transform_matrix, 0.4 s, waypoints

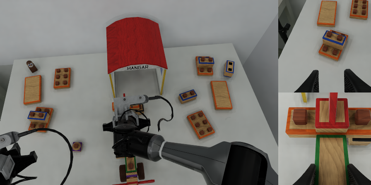R 329 45 86, 59 -1 -81, 0 -100 2, 31. L 220 343 218, 76 19 -62, 24 -97 0, 27. Camera 31 36 772, 50 -6 -86, -11 -99 0
right matrix: 0.809 0.002 0.588 0.329 0.014 -1.000 -0.015 0.045 0.588 0.020 -0.809 0.086; gripper: 0.031
left matrix: 0.601 0.239 0.763 0.220 0.150 -0.971 0.186 0.343 0.785 0.003 -0.619 0.218; gripper: 0.027

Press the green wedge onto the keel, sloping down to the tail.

right matrix: 0.801 -0.004 0.599 0.333 0.003 -1.000 -0.012 0.043 0.599 0.011 -0.801 0.096; gripper: 0.000
left matrix: 0.601 0.238 0.763 0.220 0.149 -0.971 0.186 0.343 0.785 0.002 -0.620 0.218; gripper: 0.028
